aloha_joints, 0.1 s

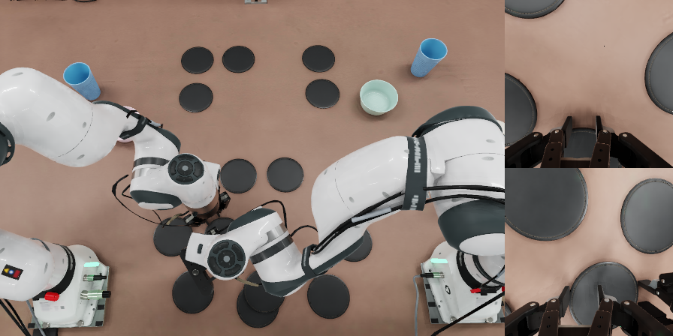R joints 65 38 23 -111 -43 146 -3, 54 108 21, 19 11 -98, 82 53 22, 42. L joints -20 20 -39 -152 35 165 -124, 151 148 11, -4 -3 -100, 55 -84 0, 36. Camera -90 17 1032, 36 1 -93, -1 -100 -2
[-0.354, 0.341, -0.684, -2.659, 0.607, 2.877, -2.166, 0.40, 1.136, 0.657, 0.393, -1.933, -0.755, 2.548, -0.055, 0.47]

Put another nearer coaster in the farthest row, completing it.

[-0.354, 0.341, -0.684, -2.659, 0.607, 2.877, -2.166, 0.40, 1.118, 0.606, 0.405, -1.953, -0.750, 2.520, -0.087, 0.47]
